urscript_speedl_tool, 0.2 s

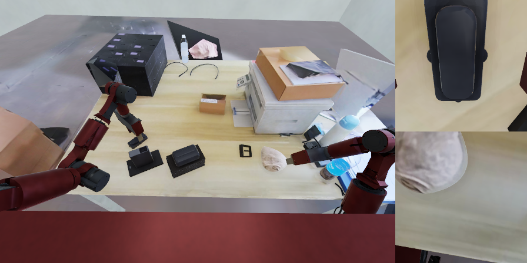R 421 591 324, -6 94 34, 99 0 17, 92. L -331 669 518, 0 100 0, 75 0 -66, 80. Base. Head 0 52. Camera 731, 0 78 63, 100 0 0

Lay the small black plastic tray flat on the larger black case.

speedl(in_tool([0.000, 0.000, 0.000, 0.00, 0.00, 0.00]), a=5) # right
rq_move(1) # right
speedl(in_tool([-0.006, -0.008, 0.131, -0.01, 0.01, -0.01]), a=5) # left
rq_move(33) # left
set_base([0.000, 0.000, 0.00])
set_head([0.00, 0.00])
